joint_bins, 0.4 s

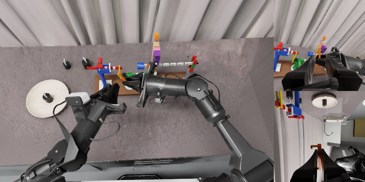R joints 28 87 -84 70 49 102, 318 34 294, 29 92 -26, -95 30 -3, 5. L joints -59 61 -68 61 41 -90, 273 74 334, 89 -41 -19, -28 -83 49, 23. Camera 2 9 852, 45 -1 -89, -3 -100 0

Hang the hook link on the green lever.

128 128 128 127 128 129 0 142 138 125 124 113 130 61
